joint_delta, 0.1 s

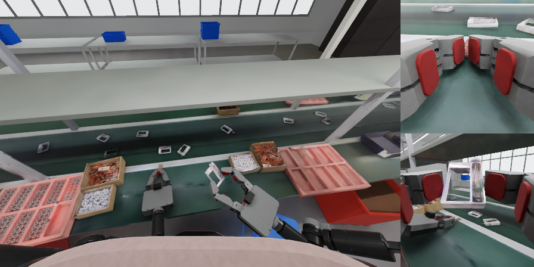R joints -95 56 -164 71 -153 -65 -13, 348 -69 260, 60 78 16, 80 -60 -2, 33. L joints -89 -118 148 4 102 83 -156, 492 259 18, 92 26 -31, 26 -97 -4, 16. Torso joints 135. Base. Camera 80 2 811, 69 0 -73, 0 -100 1

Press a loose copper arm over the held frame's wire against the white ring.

R500499500499501499500491 L486482489536504505486500 T497
